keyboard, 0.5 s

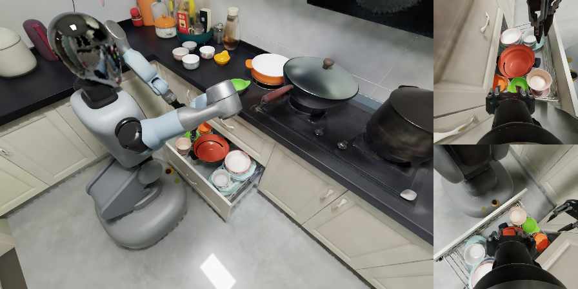R -152 941 768, -21 97 11, -11 -14 98, 40. L -187 967 974, 51 86 -3, -62 34 -71, 54. Camera 1334, 1 79 61, 100 -1 0

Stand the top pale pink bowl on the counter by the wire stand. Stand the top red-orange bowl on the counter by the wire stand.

R> a26 f50 w10 j2 L> d14 f49 w10 k1 j1
